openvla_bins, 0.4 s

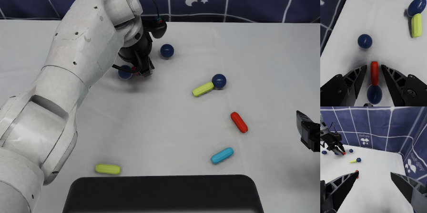R 301 14 786, -23 -43 87, 96 -23 14, 80. L -38 -98 1011, 23 37 90, 35 83 -43, 36. Camera 867, 1 -47 -88

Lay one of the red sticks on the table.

128 128 128 128 128 128 255 127 128 128 128 127 129 101
